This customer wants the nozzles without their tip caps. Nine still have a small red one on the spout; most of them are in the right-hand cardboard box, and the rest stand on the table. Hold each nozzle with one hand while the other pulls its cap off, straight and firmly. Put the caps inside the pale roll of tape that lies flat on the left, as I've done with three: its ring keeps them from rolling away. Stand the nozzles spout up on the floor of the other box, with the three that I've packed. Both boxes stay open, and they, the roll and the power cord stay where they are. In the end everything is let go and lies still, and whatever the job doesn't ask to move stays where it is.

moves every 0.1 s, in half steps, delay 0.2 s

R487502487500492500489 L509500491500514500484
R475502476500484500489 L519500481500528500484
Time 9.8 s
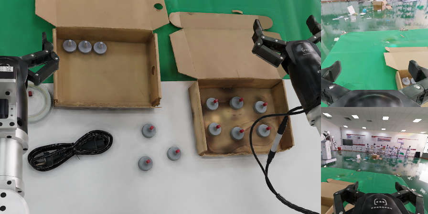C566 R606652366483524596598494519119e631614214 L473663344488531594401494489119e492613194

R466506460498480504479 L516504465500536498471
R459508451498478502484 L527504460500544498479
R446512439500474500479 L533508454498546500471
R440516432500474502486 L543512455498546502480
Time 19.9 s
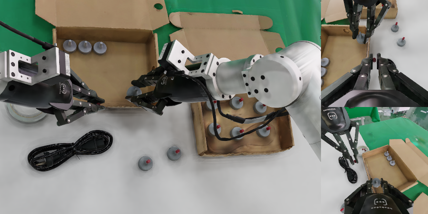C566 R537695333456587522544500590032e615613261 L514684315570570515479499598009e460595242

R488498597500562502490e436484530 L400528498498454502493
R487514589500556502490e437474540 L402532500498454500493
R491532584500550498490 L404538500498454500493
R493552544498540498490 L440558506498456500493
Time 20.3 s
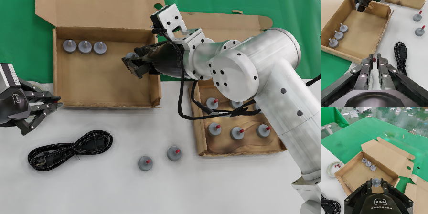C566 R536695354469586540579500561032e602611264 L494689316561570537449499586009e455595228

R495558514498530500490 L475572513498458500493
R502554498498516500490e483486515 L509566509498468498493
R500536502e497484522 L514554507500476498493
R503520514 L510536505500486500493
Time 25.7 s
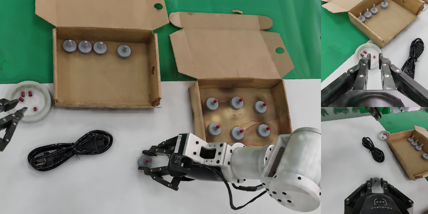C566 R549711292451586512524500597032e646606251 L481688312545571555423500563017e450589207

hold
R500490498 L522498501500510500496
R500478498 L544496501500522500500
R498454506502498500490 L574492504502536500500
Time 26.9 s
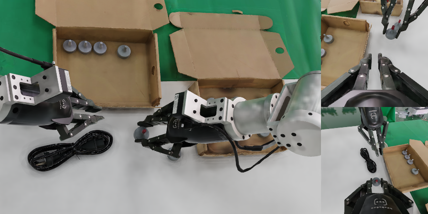C566 R541695308451587506512500599032e640601267 L525686311570571511485500599014e461597240

R471498514502494500490e467508512 L544490509500530500500
R484500501e482508501 L516498505500514502500
R492498500 L508496504
hold
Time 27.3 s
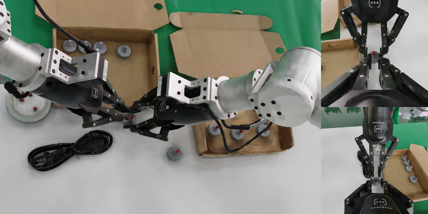C566 R535695312450587504507499600032e633602272 L534684312570571496506500600014e469596256

hold
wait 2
L508510498
L518520499498502498500
L520520497
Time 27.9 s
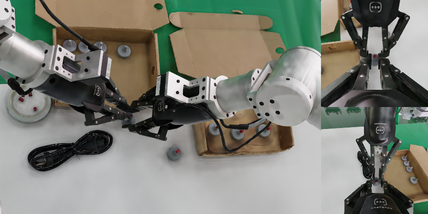C566 R535695311450587504507499600032e633602272 L534685312570571496506500600014e471596258

L516514501
L508508502502500500487
L506504502502500500487
L502500500500500500493
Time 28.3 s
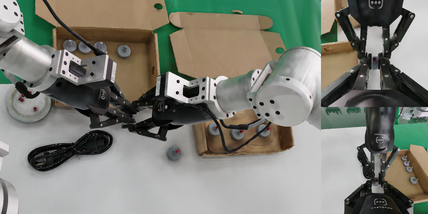C566 R535695312450587504507499600032e633602271 L537688312571570495507500600008e474596259

L502500502500500500493
L502496502500500500493
L502490502
L502480502
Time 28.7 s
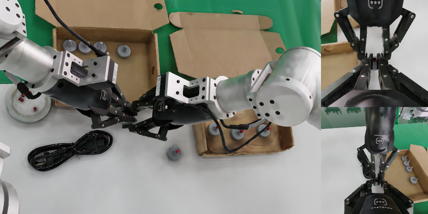C566 R535695311450587504507499600032e633602271 L537688312571571495507500600008e473596259

L504470502
R516504505 L490462503
R525502512 L472462504
R512500541500512498490 L435482510502488500493
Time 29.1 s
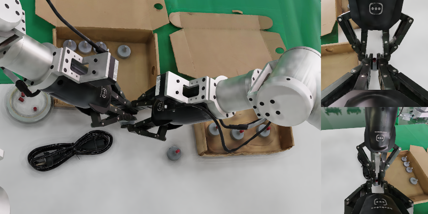C566 R535695311450586504507500600032e633602272 L537684311571570494507501600008e470596257

R490498568500522498490 L419496515502476500493
R468494592502534500490 L395518512500462502493
R465494608502542500490 L389524511500456500493e446496427
R461494608502548502490 L381530507500450500493e451496415
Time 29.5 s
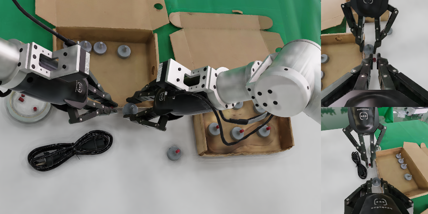C566 R535695323452587511522500597032e628602274 L521682314570571506491500600008e463594249

R463494610502552502490 L379534507498446502493
R464510598500548502490 L385534507498444500493
R466524594500544500490 L385534509500444500493
R483548557500536500490 L419554511500448500493
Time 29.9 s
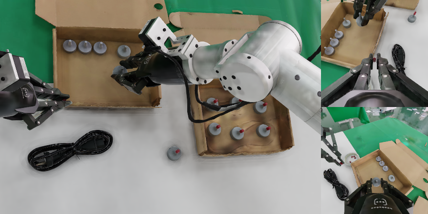C566 R527696344458586528555500583032e614603276 L497688318563570533454500589008e455594234

R493560522500530500490 L453572517498452500493
R502558500498516498490 L495572514498462498493
R494540496 L509562513500468500493
R498524508 L514542507500484498493
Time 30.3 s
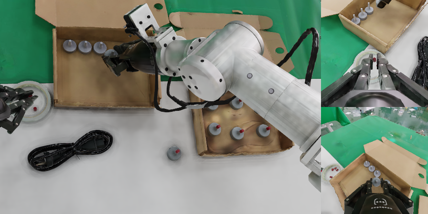C566 R525706351465587536571500570032e601603276 L484701322548571552427500568008e456598224

R495518512 L512528503
R495508512500500500514 L498512506500498500514
R498502508500500500509 L500500506502498500511
R502498508502500500507 L502498504502500500508
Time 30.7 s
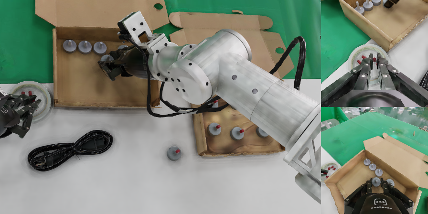C566 R523710352465587535571500571032e596602276 L486707322544571555422500563009e461602222

R500498506
Re504494508
Re504494508 L500498504
R506498506 L500498504
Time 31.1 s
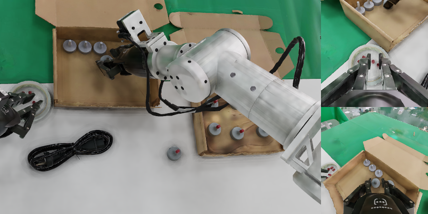C566 R523710352464587535571501570039e595602277 L486707322544571555422500563017e461602222

R504498506
R502498504 L502498502
R502498504
R502498504
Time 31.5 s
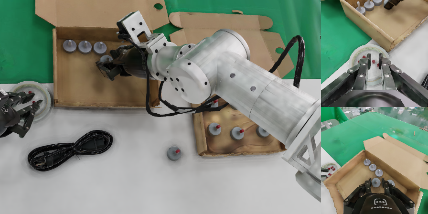C566 R523710352465587535571500571039e596601277 L486707323544571555422500563017e461602222

R502498504
R502498504
R502498504
R502498504
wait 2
R502478500 L500490498
R502456500 L498480496
R509432485 L489470489
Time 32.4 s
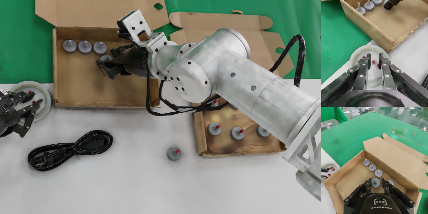C566 R524709353465587536571500570039e599601278 L487706323545570555422500563017e460601221

R520416469 L485462483
R548438435500490502500 L479452475
R568462406500482502500 L476442470
R591492389498472500500 L476450470
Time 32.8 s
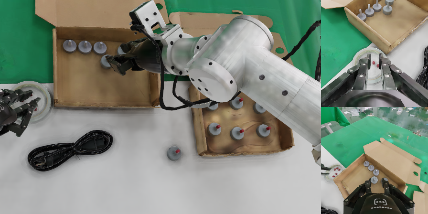C566 R530694348464586536570500572039e614602276 L485698320545570555422500563017e455597217

R587500387498464500500 L480460473
R593504393500462500500 L485476479498500500494
R591502391500460500500 L487484485498500502494
R595504392498460500500 L494492492
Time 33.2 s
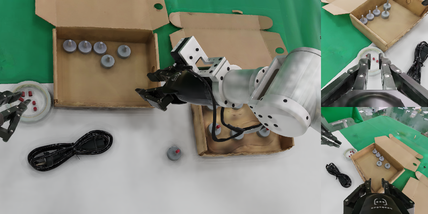C566 R548693326457586526551499586039e640600268 L480689316545570555422500563016e450590211

R595506394498460500500 L496498496
R584512411500464498500e567458456 L498502498
R569518422498466498500e544472463 L496502500
R545514445498474500500 L496502500
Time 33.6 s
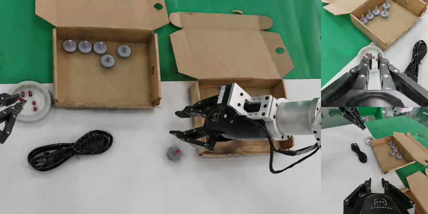C566 R567694306452587512523499597039e658590260 L480688315545571555423500563012e449588210

R542516464498480500500 L496502498
R519510479498490500500 L496502498
R510508493 L496502498
R498500496 L496502500
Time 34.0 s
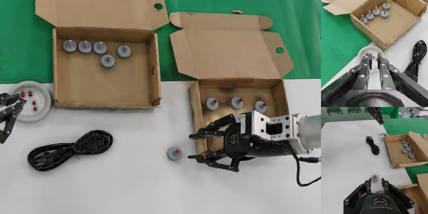C566 R574697298450587504507500600039e663587257 L480688315545571555423500563012e449588210

R498500496 L496502500
R498500496
R498500496
R498500496
R498500496
R498500496
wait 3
R488524499
R476546499
R468556498
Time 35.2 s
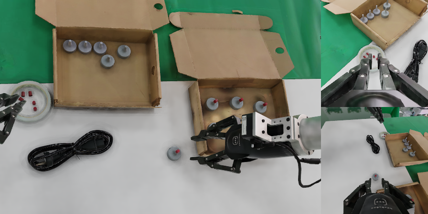C566 R574698298451587504508500600039e662588257 L480688315544571555422500563012e449588210

R470556500
R476544501e466540494
R482534499e473532490
R488520501
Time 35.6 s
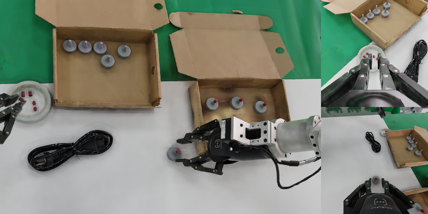C566 R568708298451587504507500600039e656594258 L480688315544571555422500563012e449588210

R492512504
R496506504502500502461
R496502504502500502461
R500502502500500500470
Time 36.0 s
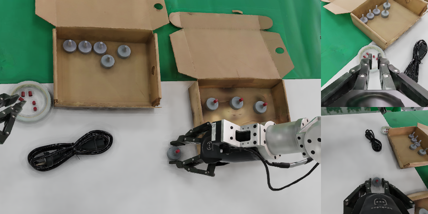C566 R566711298450587504507500600032e653598257 L480688315544571555422500563012e449588210

R502502502500500500470
R502502502500500500470
hold
hold
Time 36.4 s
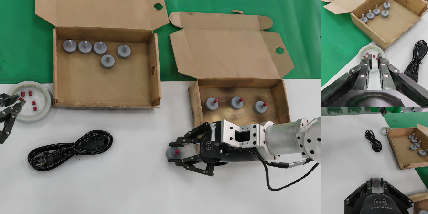C566 R566711298450586504507500600032e653598257 L480688315544571555422500563012e449588210

R502488502 L522498499500512498500
R502474502 L544496499500524498500
R492446507 L576492501502536498500
R483428513 L594490500502544500500
R448426533 L616488501500550498500
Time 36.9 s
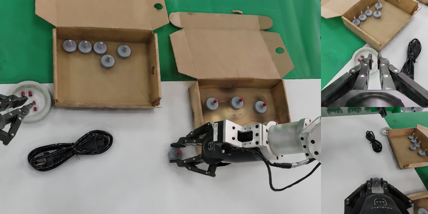C566 R566707297451587503508501600032e654597258 L488688313552571547433500574012e450590216

R421436547 L626484504500554498500
R394458558 L632482504502556498500
R394482560 L630482504502556498500
R409496545 L612484503502554498500
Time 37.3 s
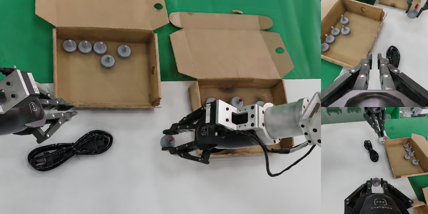C566 R553696304450587503507500600032e649597264 L512687312566571524466501594012e455594232

R424498533 L592484506502550498500
R449498517 L562490504500538500500
R463496510e463514508 L546492505500530500500
R484498505e478510501 L520496501500516500500
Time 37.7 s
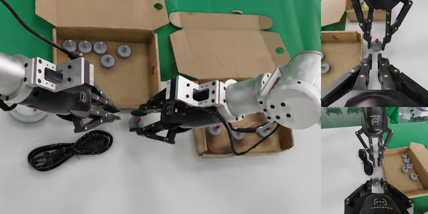C566 R537695311450586504507500600032e636600271 L531685311571571500500500600012e465596251

R490498499 L510496503
hold
hold
hold
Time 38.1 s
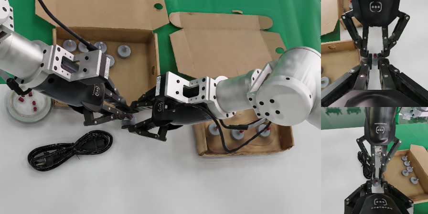C566 R535695311450586504507500600032e633602272 L534684312571571496506500600012e470595258

hold
L512508497
L520518497
L520522497
L516518497
L510510499500500500489
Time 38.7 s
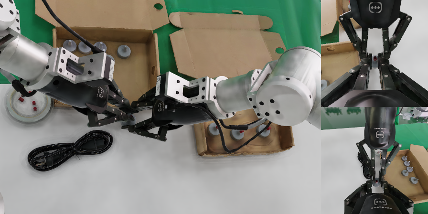C566 R535695311450586504507500600032e633602272 L536687312571571495507500600012e471595258

L506506498500500500489
L502504498500500500493
L500504498500500500493
L500498500500500500493
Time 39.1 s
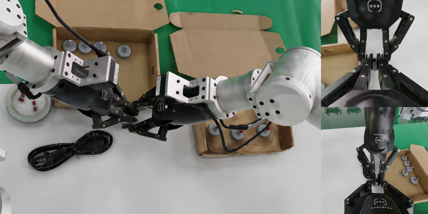C566 R535695311450587504507500600032e633602272 L538688311571570495507500600008e472596258

L500492500
L500482500
L502474500
R514502507 L490466501
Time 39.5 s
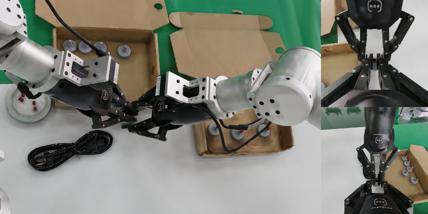C566 R534695311449586504507500600032e633602272 L537687311570571495507500600008e471595258

R521500511 L472464502
R502498536500510498490 L437482510500488500493
R475496557500518498490 L421496513500476500493
R447492573502524500490 L399518510500462500493
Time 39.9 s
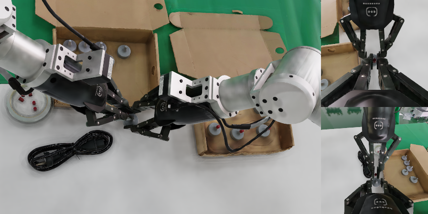C566 R537696314451587504510500600032e631602273 L532681312571570497505500600008e466594254

R443494587502532500490 L393526510500454500493
R439494588500538502490 L385532505498448502493
R437494588500540502490 L387530507500446500493
R443514581500538500490 L387534505500444500493
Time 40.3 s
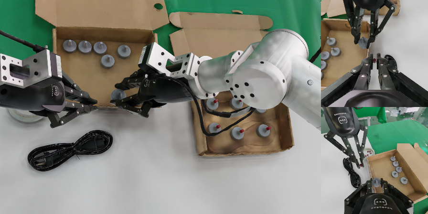C566 R526695329453587515531500595032e619602276 L510685315568570519473500596008e458594241

R447530573502534500490 L388540503498444500493
R473550542500528500490 L425556509498448500493
R491558515500522500490 L459574518498450502493
R502552502498512500490 L499570512498462500493
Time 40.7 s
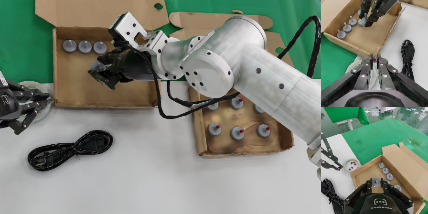C566 R515700343458586527553499585032e603602278 L489693319555571544438499578008e455595226

R496538496 L513560509500470498493
R496524506 L512540507500484498493
R493516510 L508528500
R493508510500502500514 L498512504500498500514
